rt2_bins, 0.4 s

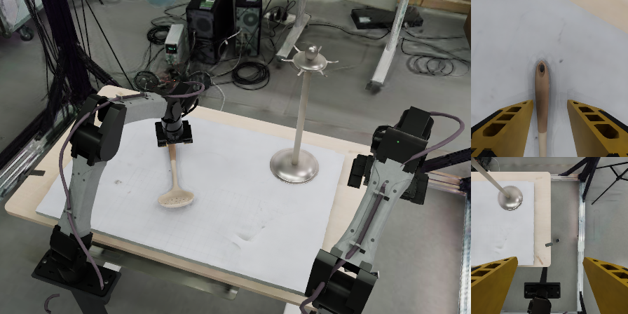R 276 -353 307, 45 -1 -89, 0 -100 1, 94. L 481 247 41, 33 16 -93, 47 -88 1, 47. Camera -426 -260 1094, 64 22 -74, 33 -95 0

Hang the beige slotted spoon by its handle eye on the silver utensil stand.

0 128 128 128 128 128 128 0 131 129 120 129 128 128 127
